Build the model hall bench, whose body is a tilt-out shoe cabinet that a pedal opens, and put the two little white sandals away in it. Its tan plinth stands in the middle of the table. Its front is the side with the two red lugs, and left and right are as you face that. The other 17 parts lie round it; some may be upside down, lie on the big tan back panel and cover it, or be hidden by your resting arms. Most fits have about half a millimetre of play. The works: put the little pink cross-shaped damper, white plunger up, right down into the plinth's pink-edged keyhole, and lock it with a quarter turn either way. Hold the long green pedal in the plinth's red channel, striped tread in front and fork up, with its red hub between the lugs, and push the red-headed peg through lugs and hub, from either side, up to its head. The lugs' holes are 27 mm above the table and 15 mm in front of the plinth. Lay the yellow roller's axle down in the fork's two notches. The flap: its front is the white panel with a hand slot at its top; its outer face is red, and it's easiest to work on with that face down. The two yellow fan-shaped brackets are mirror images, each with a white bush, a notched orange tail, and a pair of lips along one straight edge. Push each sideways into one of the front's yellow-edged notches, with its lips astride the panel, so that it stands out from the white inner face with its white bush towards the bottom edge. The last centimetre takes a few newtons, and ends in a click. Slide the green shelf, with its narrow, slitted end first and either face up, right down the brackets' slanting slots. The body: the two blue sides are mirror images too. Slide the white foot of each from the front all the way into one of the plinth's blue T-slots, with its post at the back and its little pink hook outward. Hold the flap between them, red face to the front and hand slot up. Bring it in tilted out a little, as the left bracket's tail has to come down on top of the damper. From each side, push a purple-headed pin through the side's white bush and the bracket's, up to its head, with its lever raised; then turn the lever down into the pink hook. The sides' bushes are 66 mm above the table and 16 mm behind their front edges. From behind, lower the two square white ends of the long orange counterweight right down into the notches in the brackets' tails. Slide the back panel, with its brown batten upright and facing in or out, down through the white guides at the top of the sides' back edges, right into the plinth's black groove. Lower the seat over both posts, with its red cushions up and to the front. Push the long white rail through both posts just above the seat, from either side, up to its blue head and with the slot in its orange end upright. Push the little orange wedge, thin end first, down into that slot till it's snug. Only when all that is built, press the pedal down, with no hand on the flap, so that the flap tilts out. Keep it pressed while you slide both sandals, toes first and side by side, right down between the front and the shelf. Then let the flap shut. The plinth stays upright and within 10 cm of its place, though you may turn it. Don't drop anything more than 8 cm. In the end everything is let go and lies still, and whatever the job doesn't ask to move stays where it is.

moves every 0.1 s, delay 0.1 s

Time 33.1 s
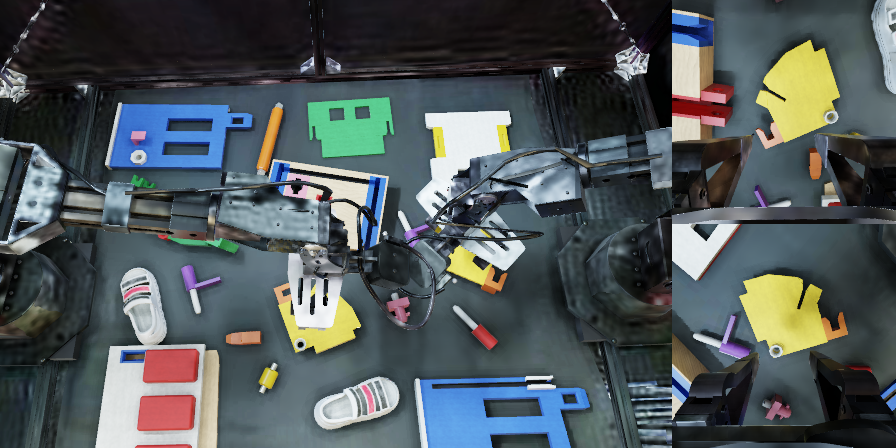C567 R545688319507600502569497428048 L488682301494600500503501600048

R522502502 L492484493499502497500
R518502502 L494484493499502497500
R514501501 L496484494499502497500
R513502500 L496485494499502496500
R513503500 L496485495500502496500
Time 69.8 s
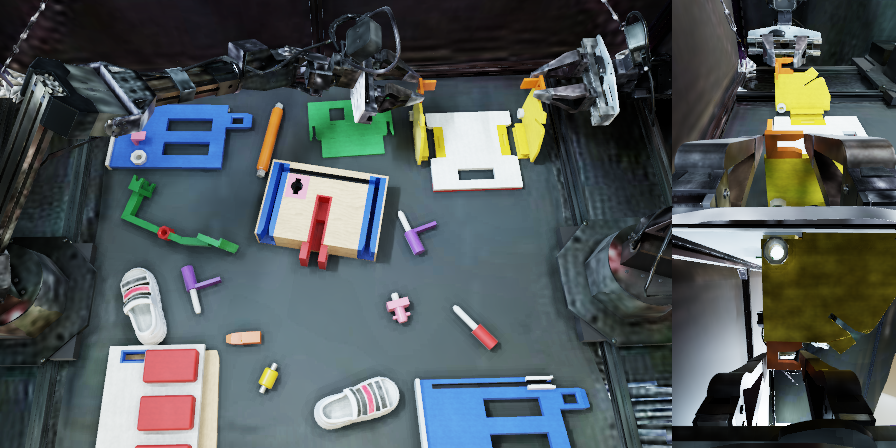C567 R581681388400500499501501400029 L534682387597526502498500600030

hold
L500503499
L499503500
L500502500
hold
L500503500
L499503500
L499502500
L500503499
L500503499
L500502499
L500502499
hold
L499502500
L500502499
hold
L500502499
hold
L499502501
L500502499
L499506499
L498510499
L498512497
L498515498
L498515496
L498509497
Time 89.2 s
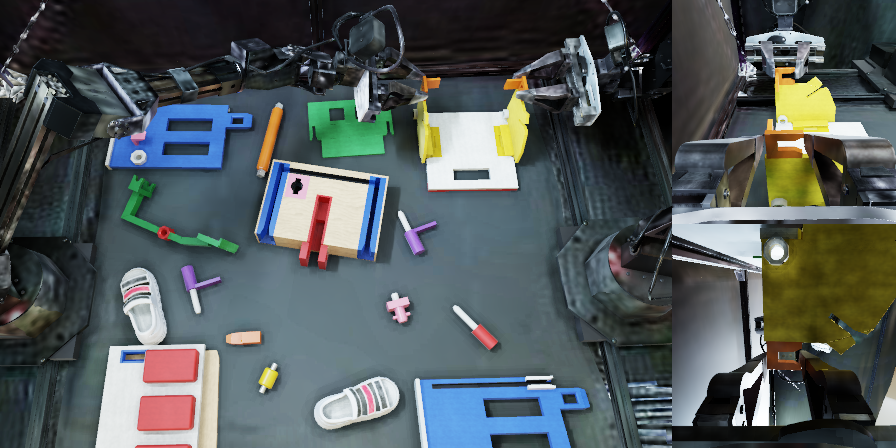C567 R573681387400501500500501400029 L535681388597525502498498600029

R501497500 L499519495499500503490
R501497500 L500512496499500502490
R500497499 L500505498499500501490
R500497500 L500505498
R501497500 L500505498
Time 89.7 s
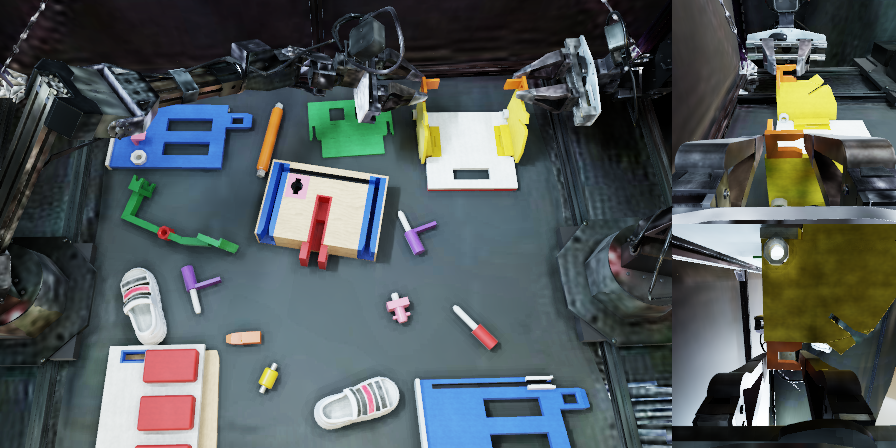C567 R573681387400501500500501400029 L535682388597525503498498600029

R501497499 L500505497
R500497499 L500506498
R500497499 L500504497
R500497499 L500505497
R500497500 L500505497
R500497500 L500505497
R501497499 L500505497
R500497499 L500506497
R500496500 L500505497
R500497499 L500505497
R501497499 L500504499
R501497499 L499504499
R501497499 L500504498
R501497500 L500504497
R500496500 L500504498
R500497499 L499504499
R500498499 L500504498
R501497500 L500504499
R500498500 L500504498
R501498499 L500505498
R501498500 L500504498
R500498499 L500504498
R500498500 L500504498
R501498500 L501512497
R501498500 L503517495499501501490
R500498500 L503518495
R500498500 L505515495
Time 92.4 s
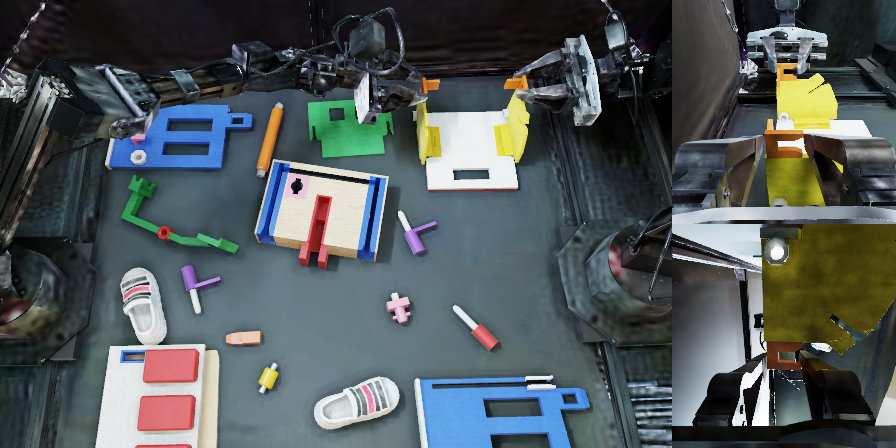C567 R573681387400501499501501400029 L535683388597525503497499600029

R501498500 L507515495
R500498500 L509514494
R500498500 L510513493
R500498500 L512513492500502503490
R500498499 L512514490500502503490
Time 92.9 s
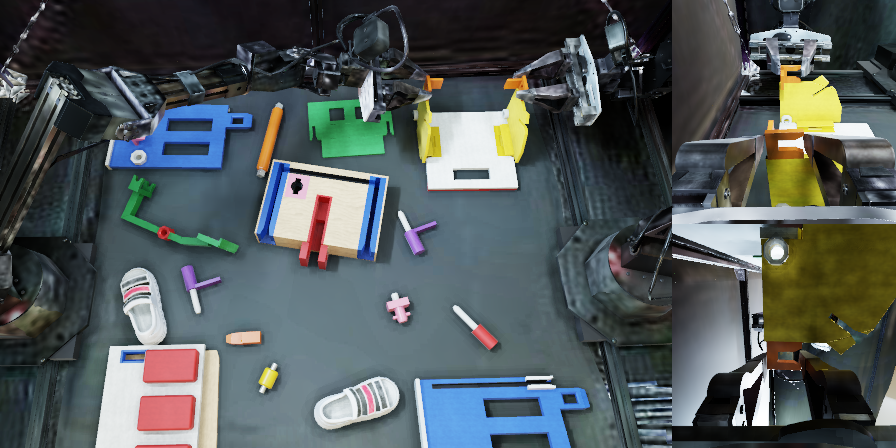C567 R573681387400501500500501400029 L537683389597524503497500600029

R500497499 L510514489500502502490
L508514488
L508513488500502502490
L506510489
L505507488
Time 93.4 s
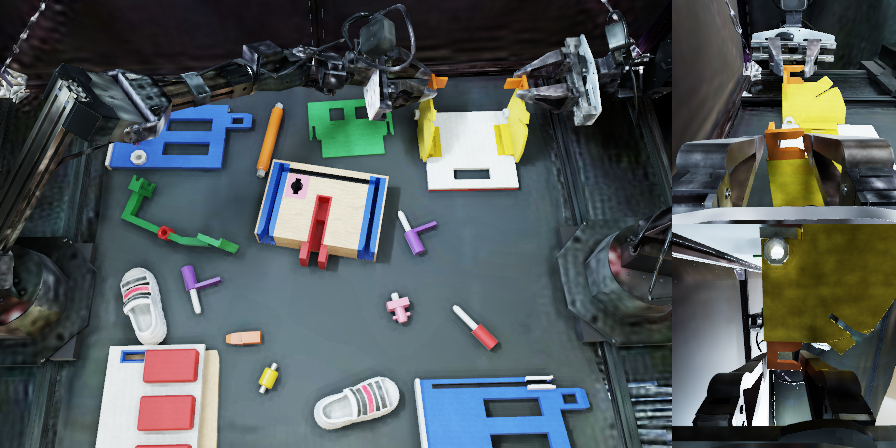C567 R573680387400501500500501400029 L539683390597524504496499600028

L505508489
L504509489
L504509489
L504510490
L504509489
L504509489
L505508489
L505508489
L504509490
L504508489
L504508489
L504508489
L504510490
L504508490
L504508490
L504509489
L504508489
L504508490
L504508490
L504508490
L503513488
L501518486499503501490
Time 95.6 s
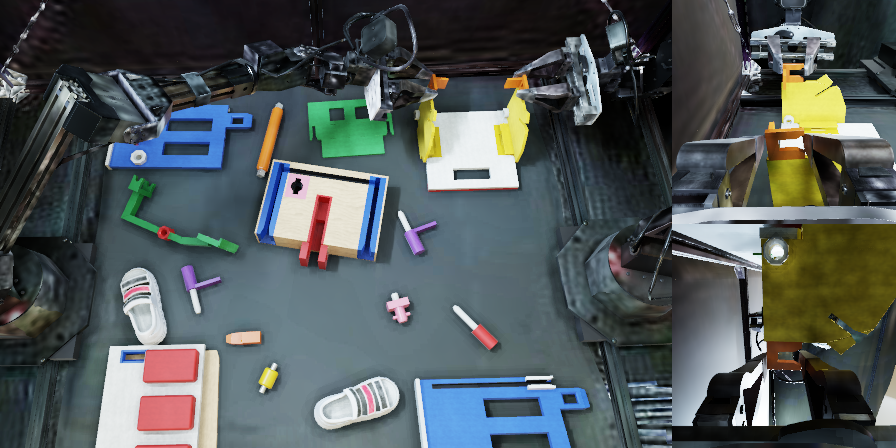C567 R573680387400500500500501400029 L540683390597525504496499600028

L498513490499502498490
L494509494498502496490
L491508496498501496490
L491508497498501495490
L490507498498501495490
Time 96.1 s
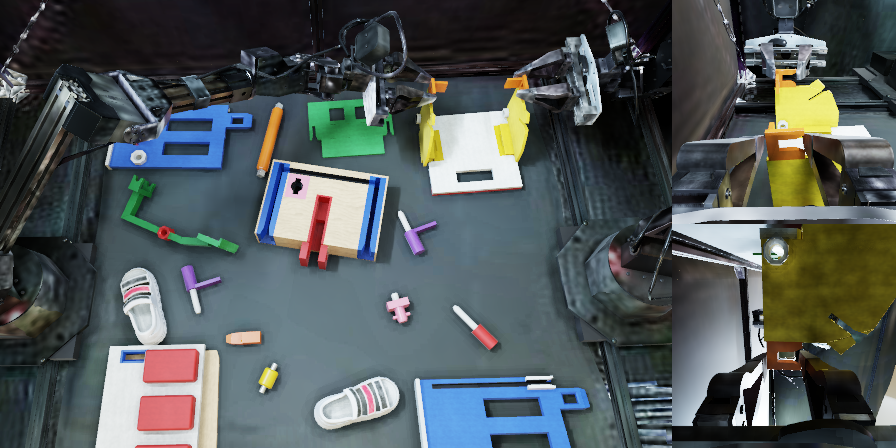C567 R573680387400500500500501400029 L539683388598519502498499600028

L490505498498501495490
L492504499499501496490
L493503501
L496502501
L498499500500500499490
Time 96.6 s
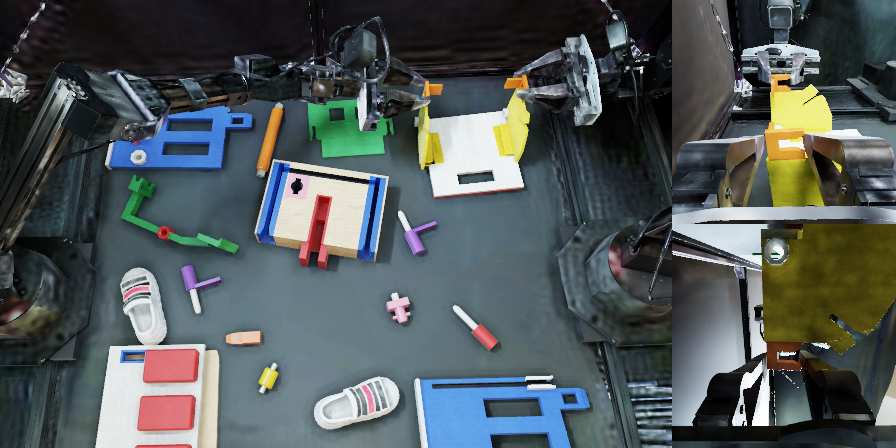C567 R573680387400500500500501400029 L537683386599511500500500600028

hold
hold
hold
L498501501
hold
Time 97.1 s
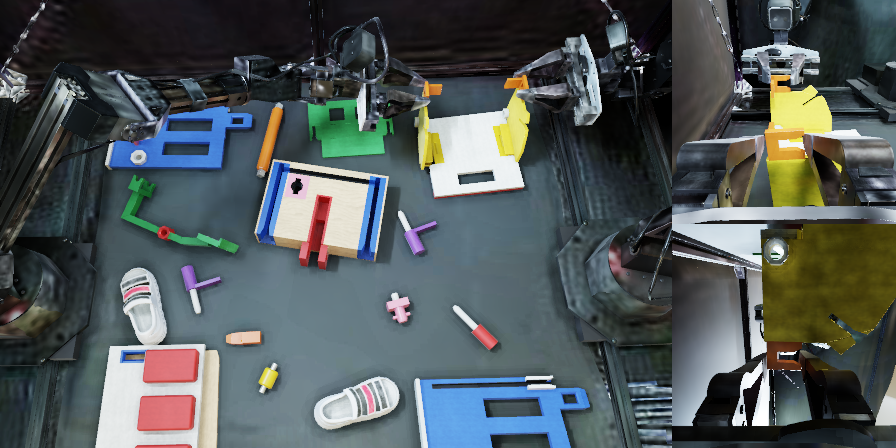C567 R573680387400500500500501400029 L536683386599511500500500600028

hold
R500501499 L499499502
R499502496499501499490
R500501495500502499490
R501499495501503499490
R500499494
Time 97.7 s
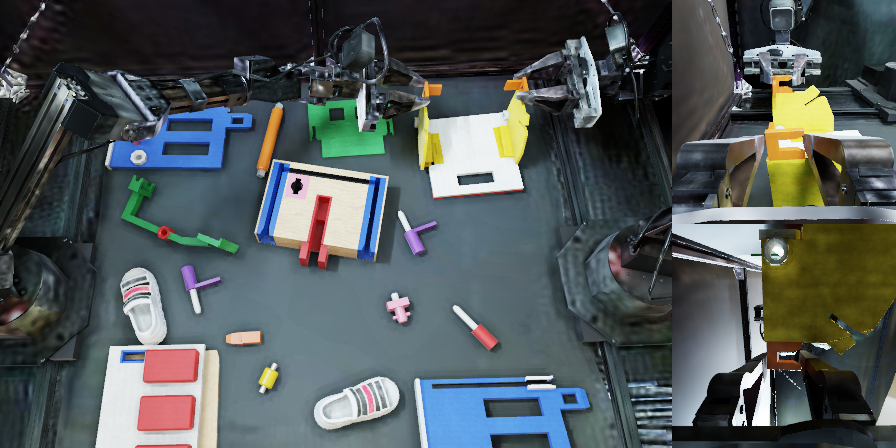C567 R573680386400501500500500400029 L536683386599511500500500600028

R500500493500503500490
R500501495
R500501497
R500501499
R500502500
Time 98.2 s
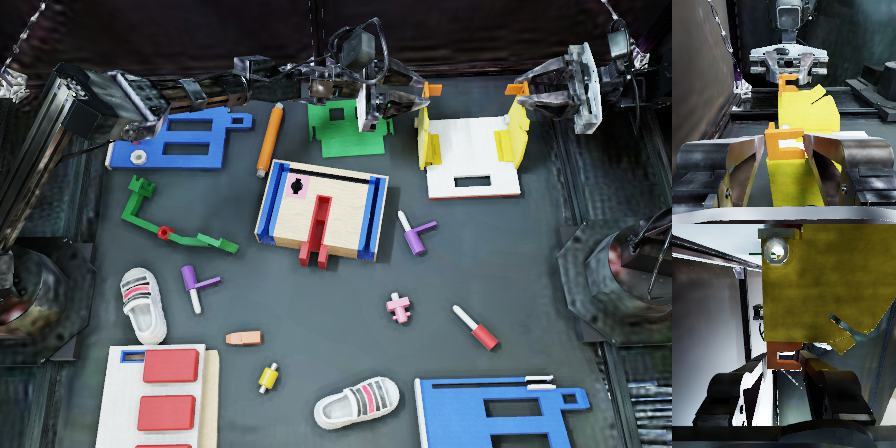C567 R573680384400501503497500400029 L536683386599511500500500600028

R500502501
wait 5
L500500500
L500501499
L499504496
L499505494500499501490
L499503494
L499503493501499501490
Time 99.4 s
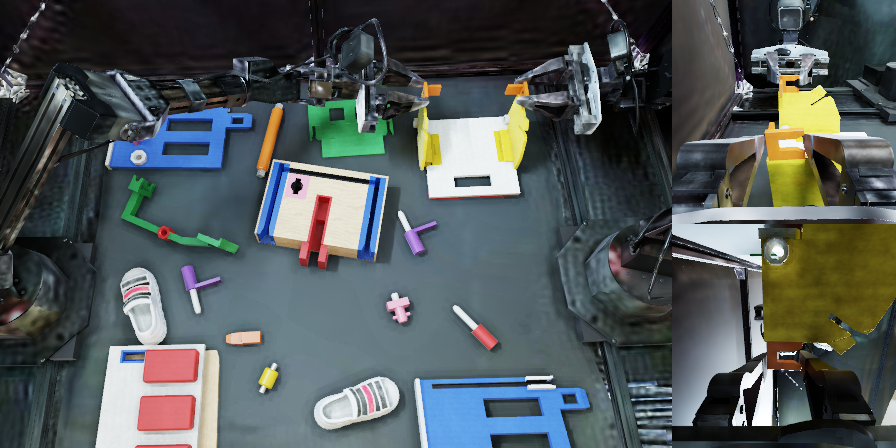C567 R573680384400501504496501400029 L536683386599511501499499600028

L500504492
L500504492
L501503491501500500490
L501504490
L501504490
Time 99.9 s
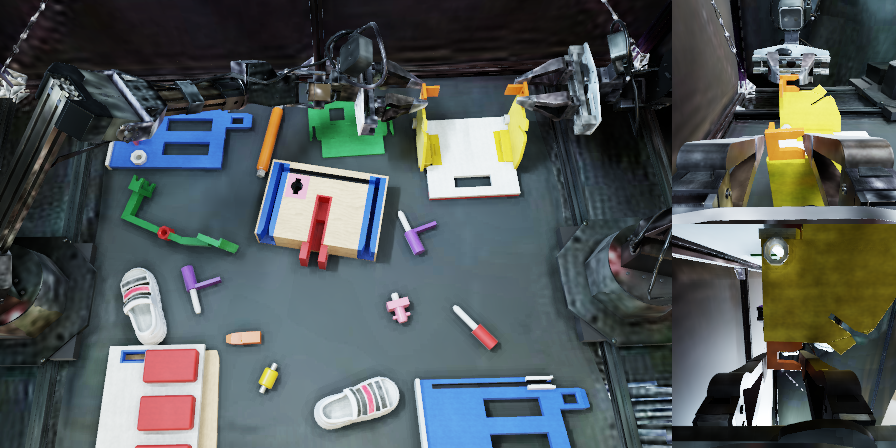C567 R573680384400501504496501400029 L535683385599511503497498600028

L502504490500500500490
L502502492
L503499494501501500490
L503499495
L502499494
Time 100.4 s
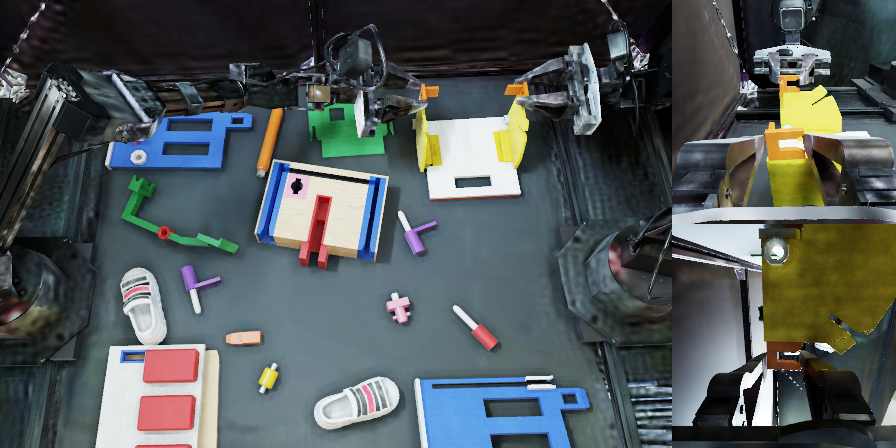C567 R573680384400501504496501400029 L535683385599511504496497600028

L503499495
L503498495
L503499495
L503499495
L502500495
L502500495
L502500495
L502500495
L502500495
L502500495
L503499495
L502500495
L502500496
L501499499
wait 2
